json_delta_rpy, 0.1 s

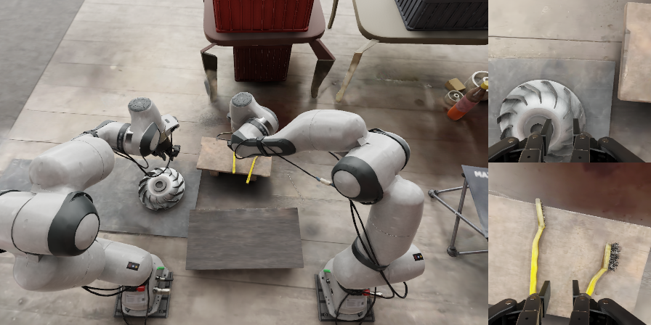R 489 6 147, 0 -1 -100, 8 -100 1, 30. L 433 321 189, 0 1 -100, -3 -100 -1, 28. Camera -108 -17 1210, 46 2 -89, 2 -100 -1

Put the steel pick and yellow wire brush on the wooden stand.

{"right": {"position": {"x": -4.4, "y": -13.5, "z": 1.1}, "rotation": {"roll": 0.2, "pitch": 0.0, "yaw": 1.4}}, "left": {"position": {"x": 0.5, "y": -14.6, "z": 0.3}, "rotation": {"roll": 0.2, "pitch": -0.2, "yaw": -0.4}}}
